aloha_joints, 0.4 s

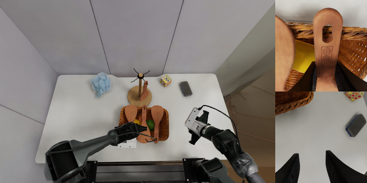R joints 14 49 -30 -3 44 -47, 202 -248 200, 50 14 -86, 80 -45 39, 35. L joints -62 95 -55 18 46 110, 204 56 105, 26 1 -96, 2 100 1, 25. Camera 20 33 915, 46 -2 -89, -3 -100 1
[-1.079, 1.655, -0.961, 0.317, 0.808, 1.916, 0.25, 0.251, 0.853, -0.521, -0.048, 0.776, -0.824, 0.35]

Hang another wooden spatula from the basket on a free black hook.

[-1.071, 1.511, -0.931, 0.358, 0.786, 1.768, 0.00, 0.251, 0.853, -0.521, -0.048, 0.776, -0.824, 0.34]
